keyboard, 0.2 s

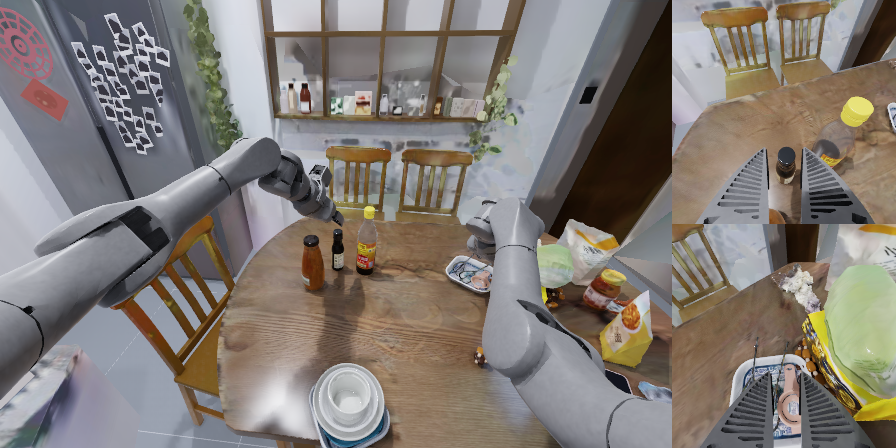R 487 569 668, 43 76 48, 66 9 -74, 35. L -8 457 724, 31 73 60, 90 -1 -45, 45. Base. Camera 671, 0 54 84, 100 0 0

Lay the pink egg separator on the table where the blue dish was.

R> d6 f1 s2 e1 L> d1 r2 z2
